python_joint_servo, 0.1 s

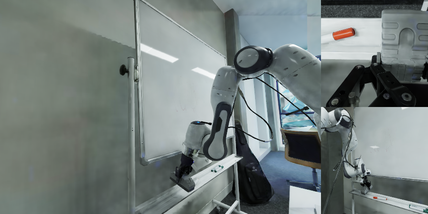R joints 10 30 -8 -132 -29 184 37, 590 57 94, 36 -3 -93, 6 100 -1, 58. Camera 118 689 439, 70 -71 8, -71 -70 -3
arm.servo_j([0.179, 0.518, -0.144, -2.310, -0.513, 3.203, 0.641])
arm.gripper.move(0.058)

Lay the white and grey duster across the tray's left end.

arm.servo_j([0.321, 0.501, -0.186, -2.305, -0.444, 3.150, 0.690])
arm.gripper.move(0.018)
